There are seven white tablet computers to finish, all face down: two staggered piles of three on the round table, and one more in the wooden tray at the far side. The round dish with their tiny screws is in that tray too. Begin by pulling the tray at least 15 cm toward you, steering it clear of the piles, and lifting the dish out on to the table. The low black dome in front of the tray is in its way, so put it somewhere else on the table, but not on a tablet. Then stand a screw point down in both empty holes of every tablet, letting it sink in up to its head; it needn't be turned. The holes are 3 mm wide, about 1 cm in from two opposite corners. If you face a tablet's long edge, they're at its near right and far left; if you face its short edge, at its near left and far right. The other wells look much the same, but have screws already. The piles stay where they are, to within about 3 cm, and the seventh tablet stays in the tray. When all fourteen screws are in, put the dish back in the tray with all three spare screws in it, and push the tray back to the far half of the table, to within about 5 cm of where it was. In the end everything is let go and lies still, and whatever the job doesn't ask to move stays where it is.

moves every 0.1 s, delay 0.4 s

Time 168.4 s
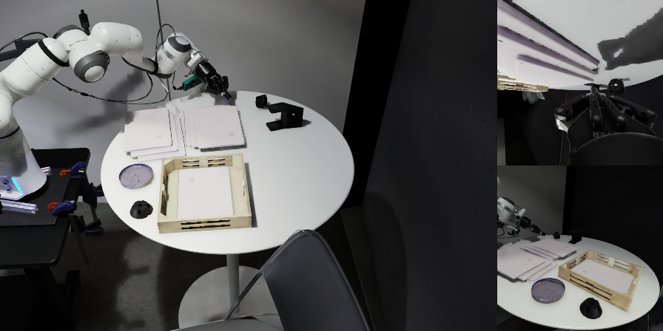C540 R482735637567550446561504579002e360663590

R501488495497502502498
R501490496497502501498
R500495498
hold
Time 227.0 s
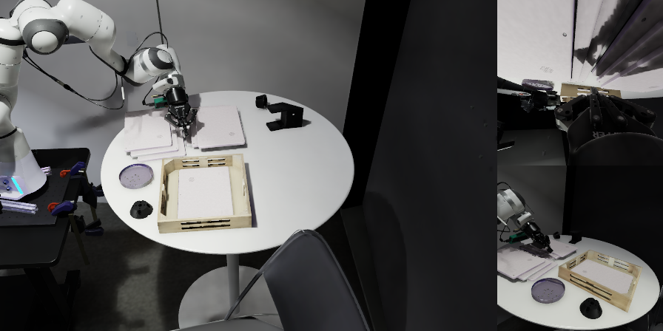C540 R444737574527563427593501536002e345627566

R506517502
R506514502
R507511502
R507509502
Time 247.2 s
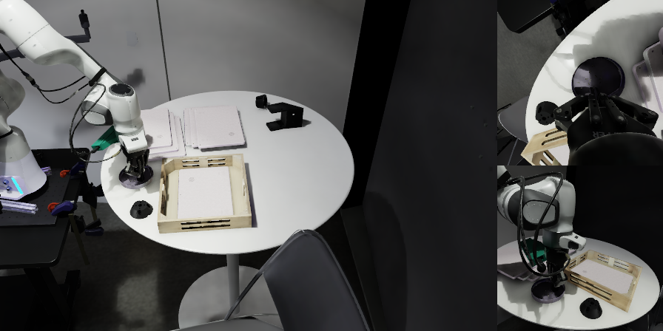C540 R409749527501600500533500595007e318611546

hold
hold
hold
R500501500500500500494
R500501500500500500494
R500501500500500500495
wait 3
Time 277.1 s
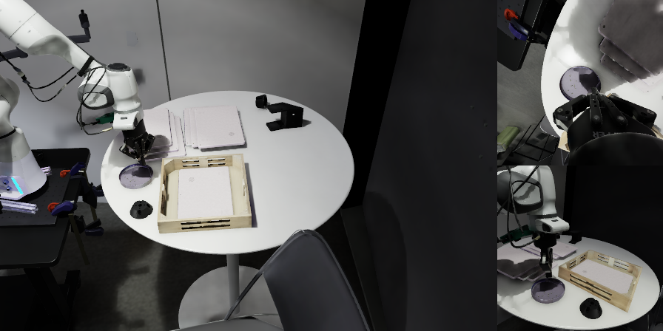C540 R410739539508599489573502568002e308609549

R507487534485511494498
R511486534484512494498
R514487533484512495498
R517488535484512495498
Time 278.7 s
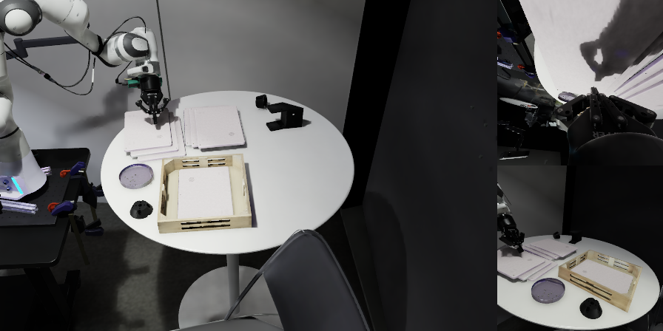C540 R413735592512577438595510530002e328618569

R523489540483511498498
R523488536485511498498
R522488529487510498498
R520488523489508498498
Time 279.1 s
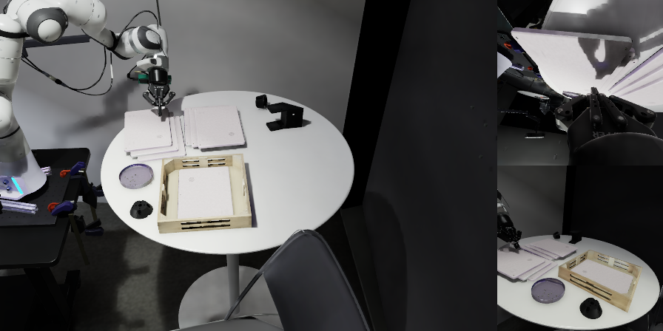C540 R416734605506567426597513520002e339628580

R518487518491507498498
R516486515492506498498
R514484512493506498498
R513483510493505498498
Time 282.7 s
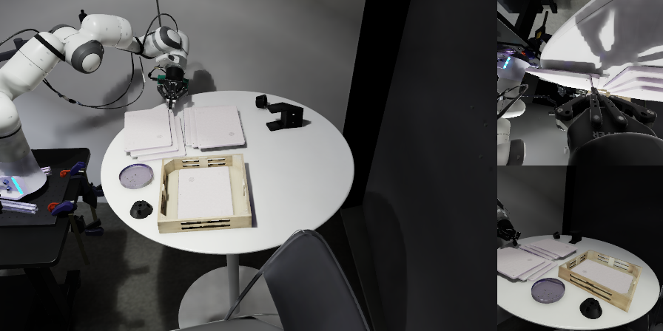C540 R422738622494548412599516502002e351664603

R503506503502501497498
R503505503502500497498
R502505502
R502504502
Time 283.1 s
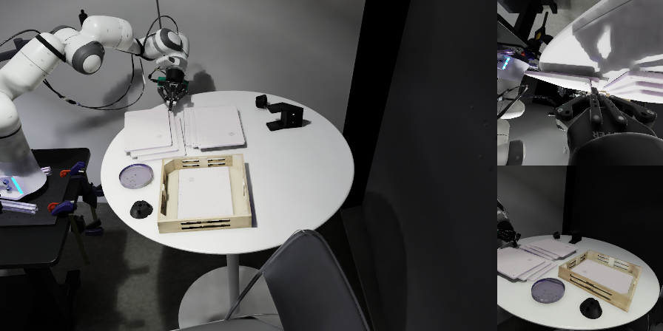C540 R422739622494548412599516502002e351665604

R501504500
R500503500
R499502499
R499502499
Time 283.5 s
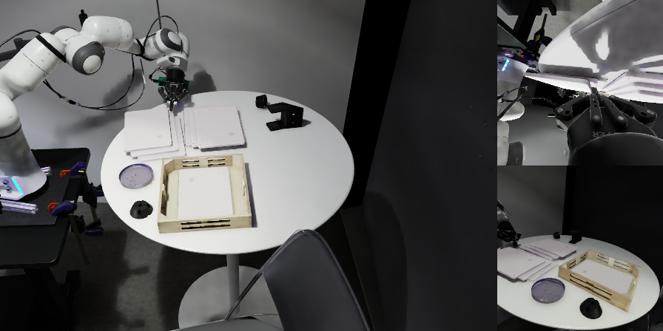C540 R423740623495549413599514503002e351666604

R499501499
R499501499
hold
hold
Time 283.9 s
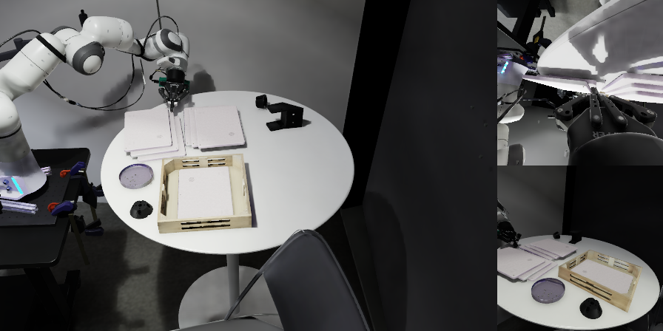C540 R423741623496549413599513503002e351666604

R499500499
hold
R499500499
R500500500
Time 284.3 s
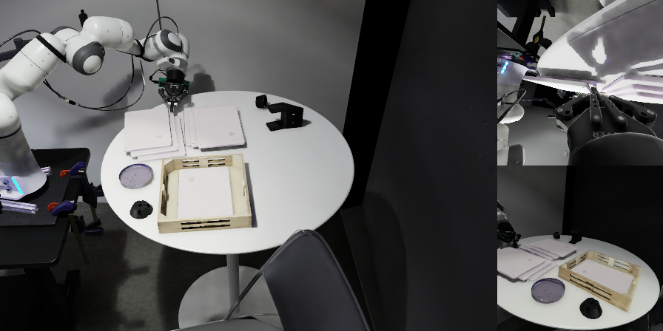C540 R423742623496549413599513503002e351666604

hold
R500500500
hold
R499501500
hold
hold
R499502500
R499502500
R499502500
R499502500
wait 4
R500500500500501501514
R500500500500501501505
hold
R499501501500500501495
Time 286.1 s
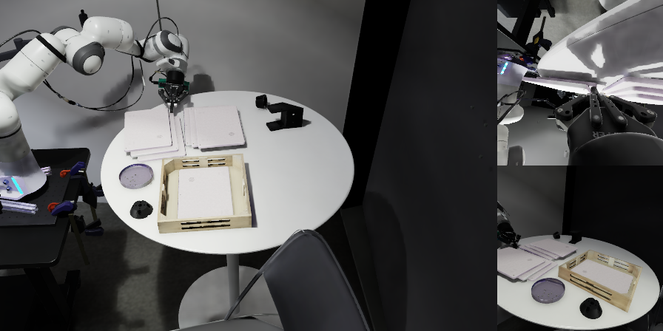C540 R423742623496549413599513503002e351666604

R499500502
R498501503
R498500502
R499500502
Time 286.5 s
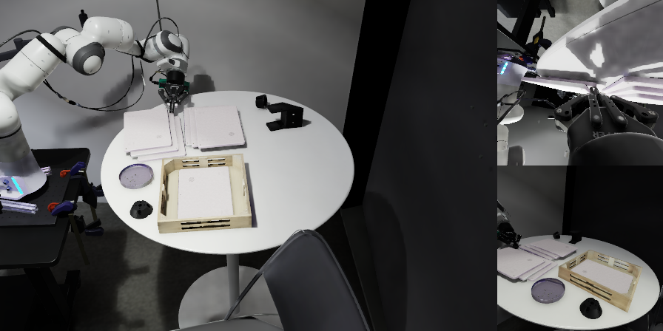C540 R423742623495549413599513502006e351666603

R499500502
R499500502
R499500502
R499500502
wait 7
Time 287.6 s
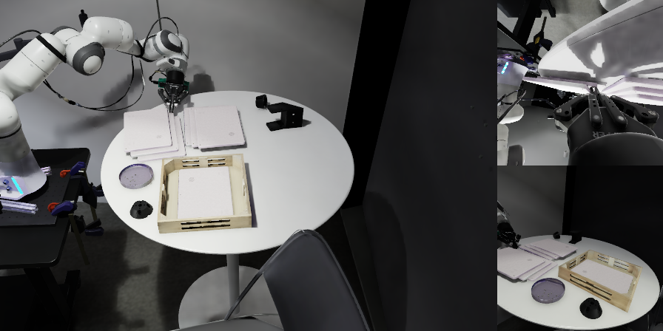C540 R422742623495549413599514503007e351666604

hold
R501491503e499502502
R500474510e496503506
R499465514e494503508
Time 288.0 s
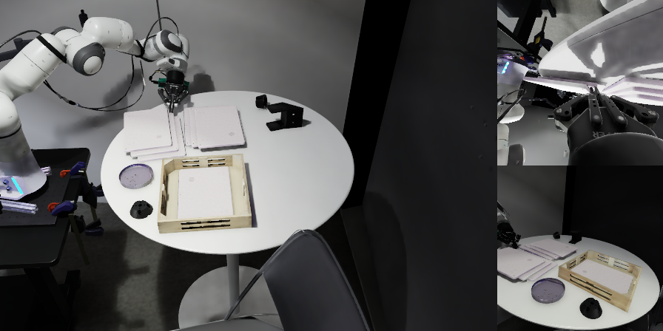C540 R422742623495549413599514503007e351667604

R500469512e495502507
R501480508
R502490502
R503495498
R503497497
R503497497
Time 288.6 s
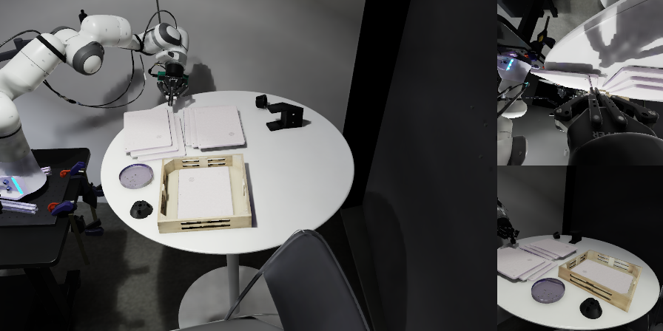C540 R422735627495550413599515502007e350667605

R504497498
R503497498
R502498499
hold
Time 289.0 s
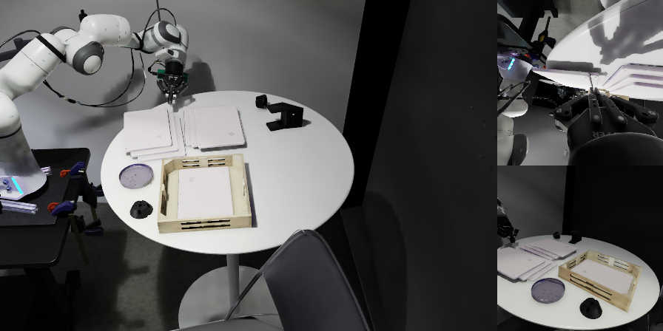C540 R421734627495550413599515502007e350667606

hold
hold
hold
R499500494501498500500
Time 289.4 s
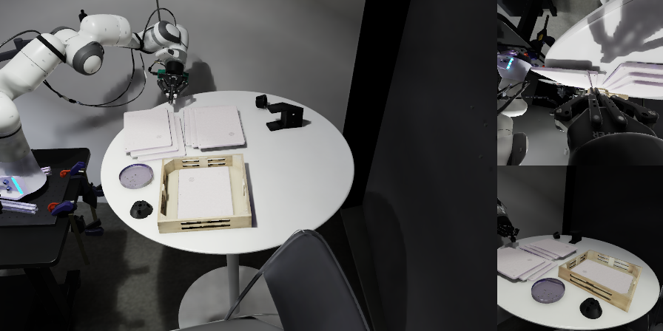C540 R422734627495549413599514503007e350667605

R498500489503496499500
R496500477507492499500
R495499476507491499500
R489495464509488498500
R484494455511485498500
R479495447513483498500
R476495451511486498500
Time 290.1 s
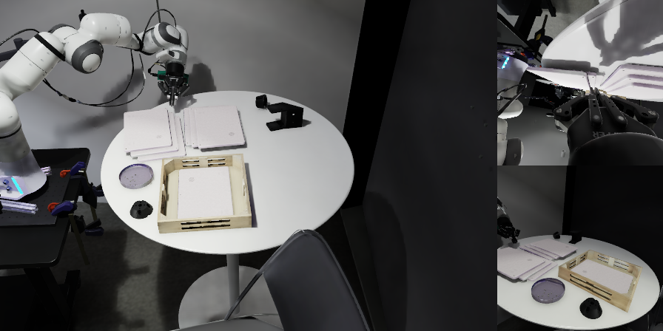C540 R424735625498552414599515507007e350662603

R470498444510485500500
R469502443511482501500
R473502452510484501500
R474500449511484502500
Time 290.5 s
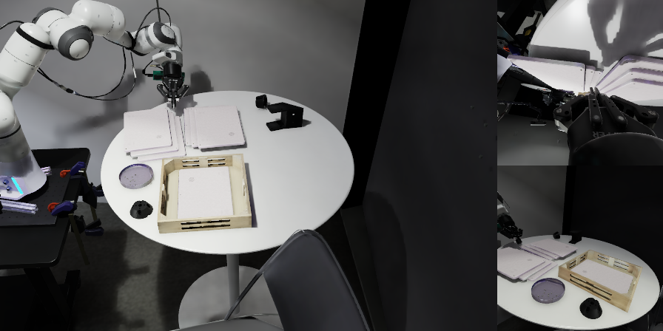C540 R426734618508561421597513521007e348644591

R475498447512483502500
R477499455510485502500
R476498451511485502500
R475499450512483503500
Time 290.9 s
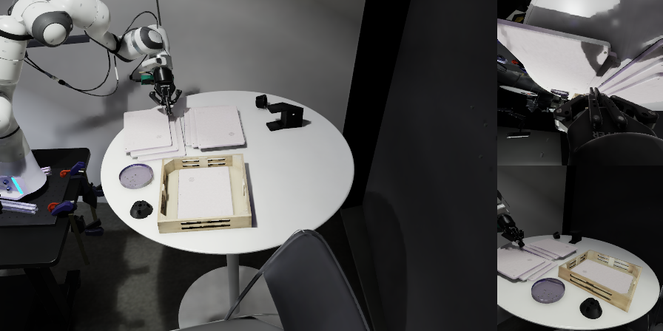C540 R423735605518569430593512536007e339627578

R477500458510486503500
R477499453511485504500
R476500452512484505500
R478501460510487504500
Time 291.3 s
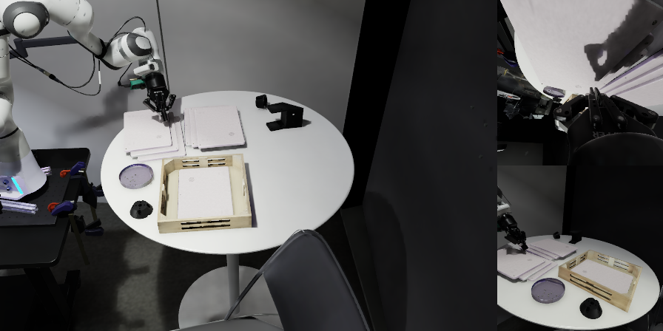C540 R421735594526576441586511551007e329618568

R476501456511487506500
R474502456512486507500
R476502465511489506500
R477501461512488506500
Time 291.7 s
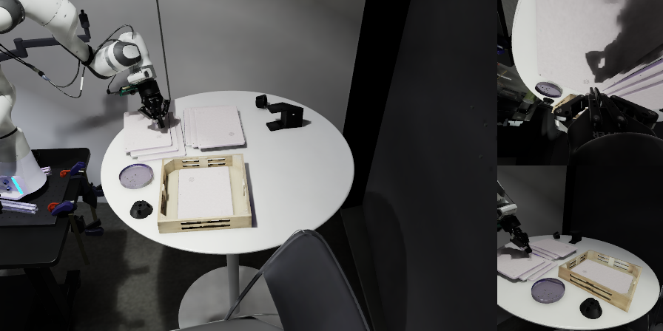C540 R420735582531582452575510565007e318612561

R477501460512486508500
R479502467511489506500
R479501463511488507500
R479502462511486508500
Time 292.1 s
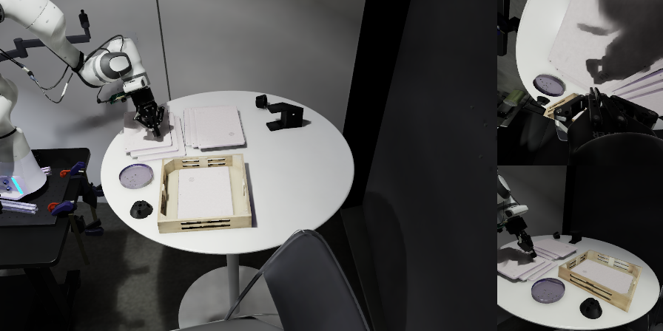C540 R418735570530588463564510576007e310609557

R481502470510488506500
R482502467510487506500
R481502467510486508500
R482502476509489506500
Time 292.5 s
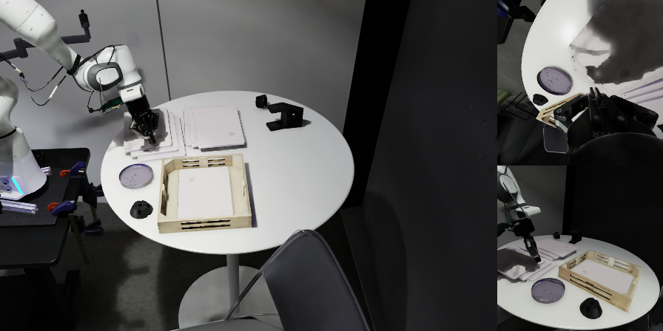C540 R415735559526593475551509585007e305608553

R482502472509488508500
R481503470508486510500
R483502476507489509500
R486500475507490508500
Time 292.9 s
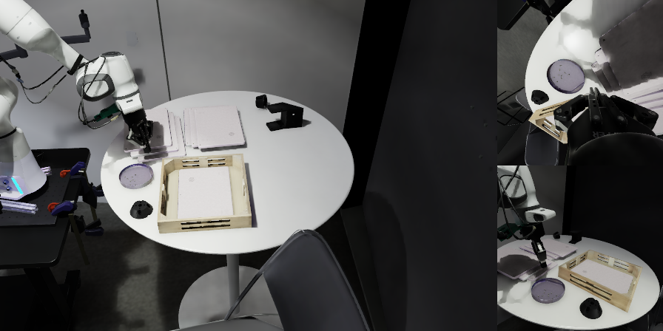C540 R413735547520597485536507593007e303608550

R488501479506490508500
R489502481506491508500
R491504484505493507500
R493506487504495507500
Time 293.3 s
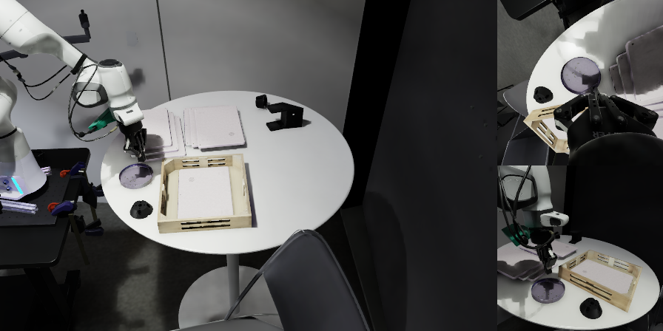C540 R410736537513599492521505598007e303608547

R494507490504497506500
R495508493504498505500
R495507494504499504500
R495507495503499504500
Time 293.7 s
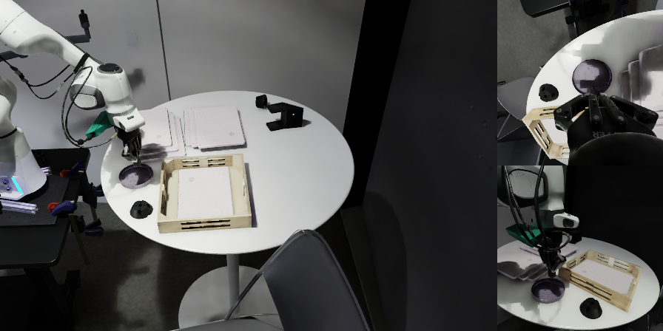C540 R408735529507600496509503600007e303608546

R495508497503501503500
R496510499503502502500
R496510501503503501500
R496509502503503501500
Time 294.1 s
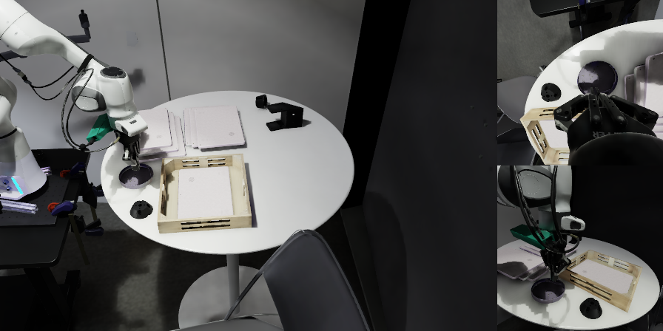C540 R407736526503600497503503600007e306609546

R496507502503503501500
R497506502503504500500
R497505503503504500500
R497504503503504500500
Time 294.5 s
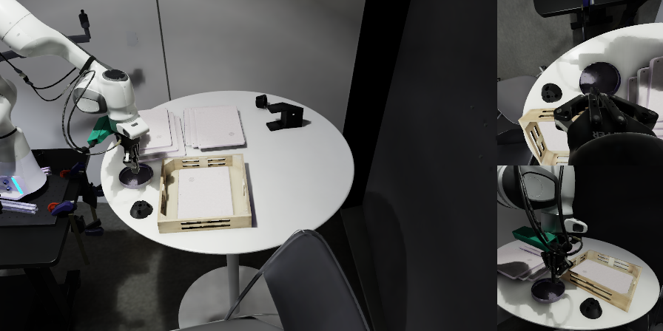C540 R407737525501600497501503600007e308609546

R497504503503504500500
R497503502502503500500
R497503502
R498502502
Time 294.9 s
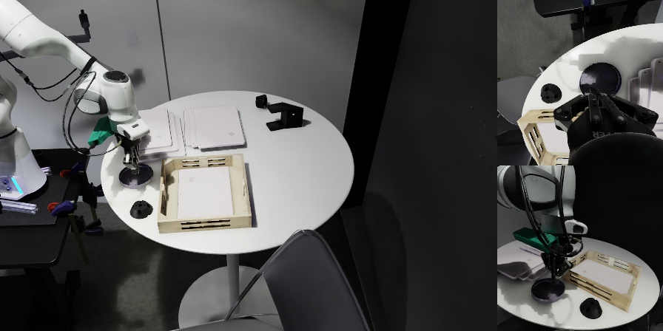C540 R407738525500600497501503600007e308609546

R498501502
R498501501
hold
hold
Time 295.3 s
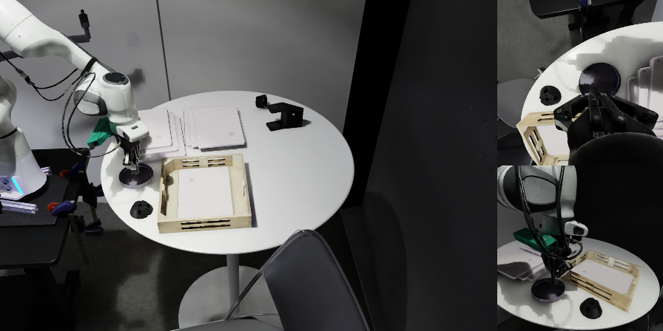C540 R407738525500600499503501600007e309609546

hold
hold
hold
R501507500500499499500
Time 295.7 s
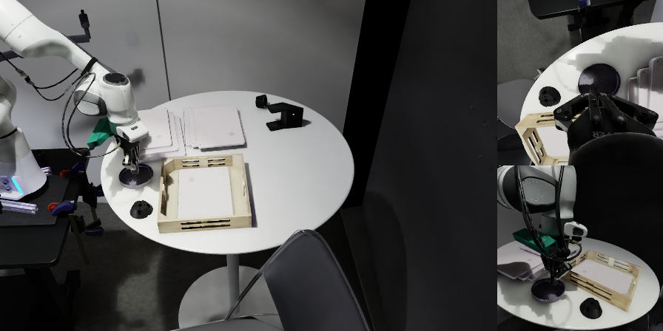C540 R406739525499600499503501600007e309609546

R501514500
R500518501500497499500
R501519500500497500500
R502518499
R503515499
R503514499
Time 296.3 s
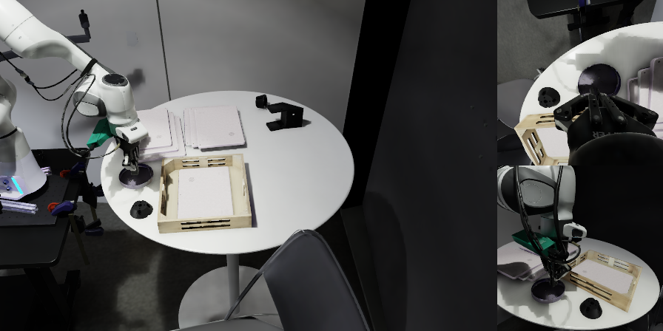C540 R406740526500600500503500600007e309609546

R503512499
R503508499
R503506499
R503504499
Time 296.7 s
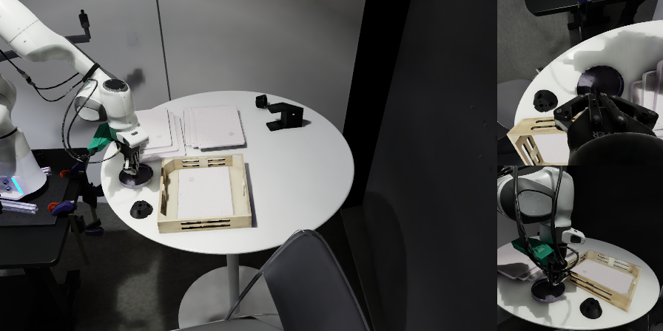C540 R405745526500600500502500600007e312610546

R503503499
R503502499
R502502499
R502503499
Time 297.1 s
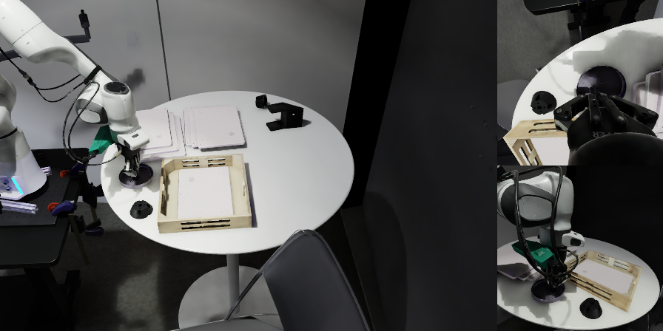C540 R405747526500600500502500600007e314610547

R502503499
R502502499
R501501499
hold
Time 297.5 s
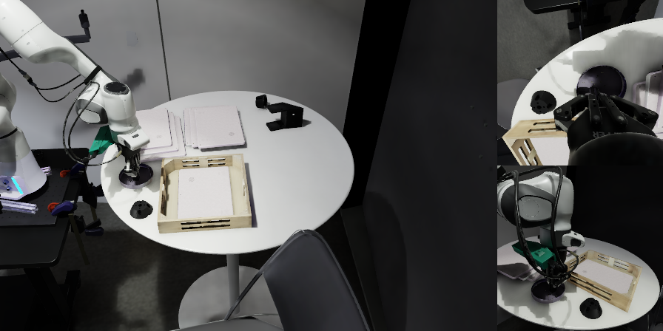C540 R406747526500600500501500600007e314610547

R502500499
hold
hold
R500501500
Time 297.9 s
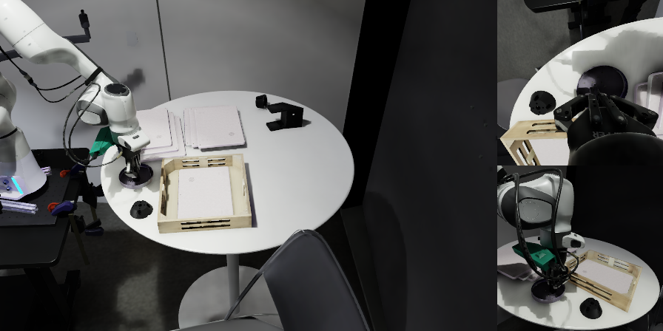C540 R406748526500600500501500600007e315610547

hold
hold
R500501500
R500501500
hold
R500501500
R500501500
R500502500
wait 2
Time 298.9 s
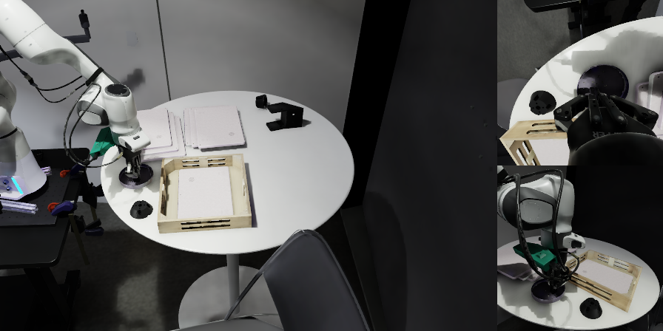C540 R406748525500600500501500600007e316611547

hold
R500501501
hold
R500501501
R499502500
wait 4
R499501500500500500494
R499501500500500500494
R499501500500500500495
hold
hold
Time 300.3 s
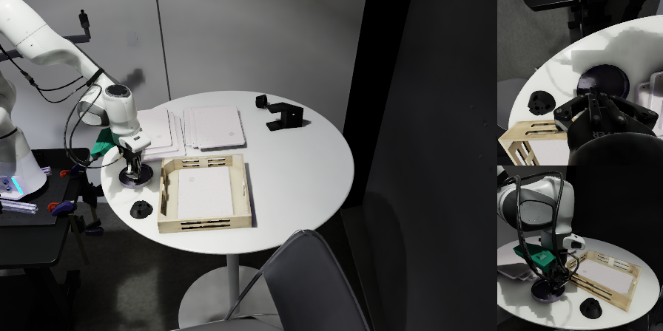C540 R406749525500600500501500600006e316611547

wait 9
R499500500
R499499500
R499492500
R499486500500499499498
R499472500500497498498
R499459500500496496498
R500448501500495495498
R500443501500493494498
R509451503501490492498
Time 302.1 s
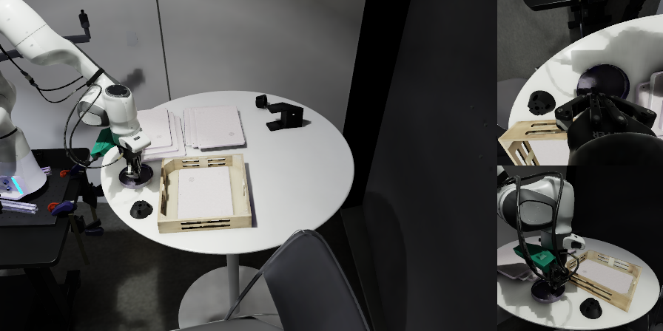C540 R406749526500600500501500600002e315611547

R518461505501487489498
R528475507502485487498
R538486510503483485498
R533492510502487488498
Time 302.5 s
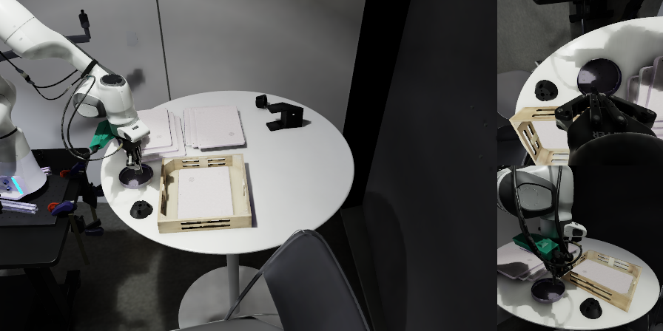C540 R410738526507600500496500600002e309609546

R537497509502486488498
R543498509502485487498
R539497507502487489498
R544497506503487489498
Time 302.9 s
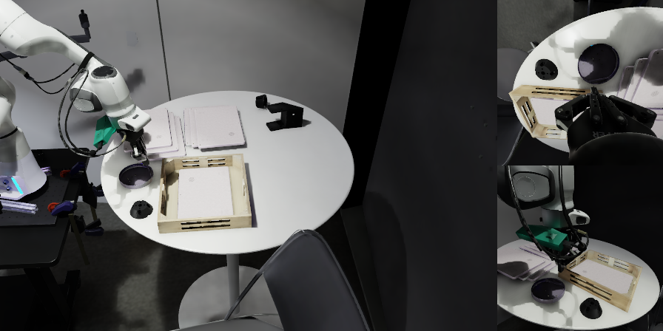C540 R417731528520598504481499598002e305609545

R549497507504485488498
R543496506503487489498
R548496506503486488498
R551496509505484487498
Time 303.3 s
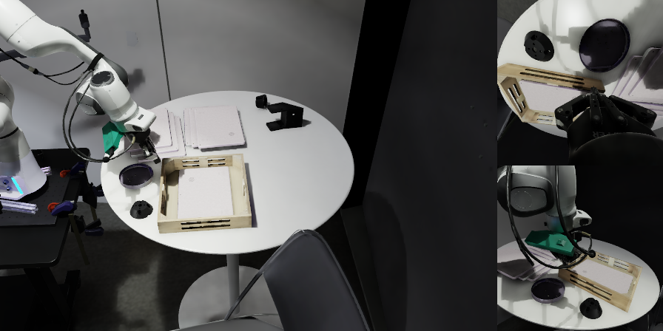C540 R426732531531594511469499595002e311609547

R545495510505486489498
R549496512507485489498
R552495512508483488498
R546494511508485490498
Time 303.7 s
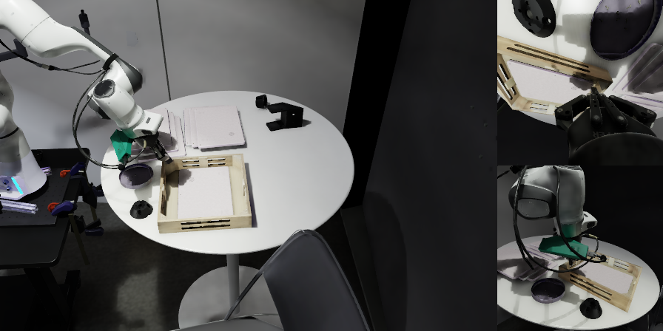C540 R437733532540590519457500590002e319612549

R549494510509484489498
R553493512511483488498
R547492512510485490498
R550493511511484489498
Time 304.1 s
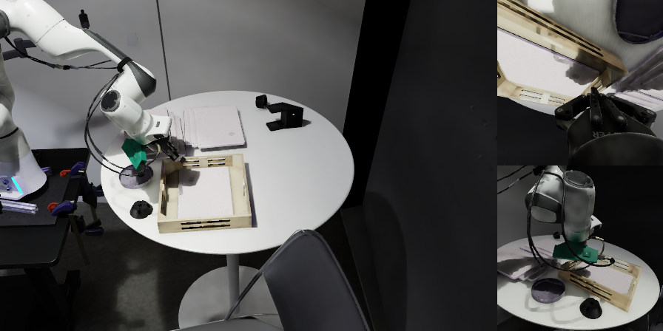C540 R447734534547584529446501584002e328615551

R553493512512483489498
R547492512511485490498
R547492510511486490498
R544492510511486491498
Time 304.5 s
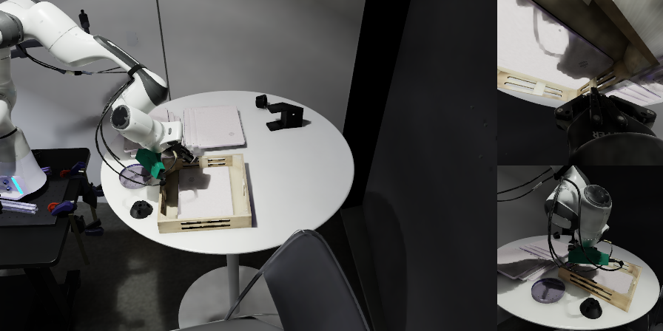C540 R458734536549576542435500576002e337620550

R542490511511486491498
R537490510509488493498
R532490509508490493498
R528489509508491494498
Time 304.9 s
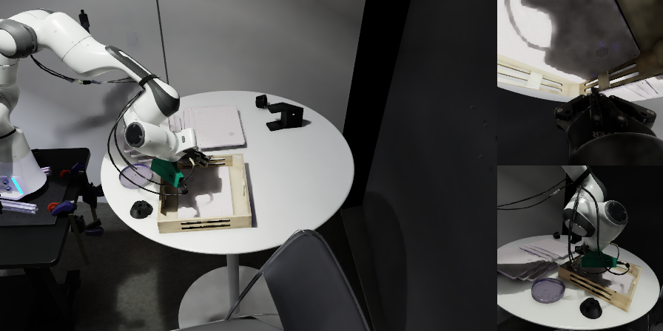C540 R469735538549568554426500567002e347627547

R524488509507492495498
R521487508507492495498
R519487507506493496498
R516489507506494496498
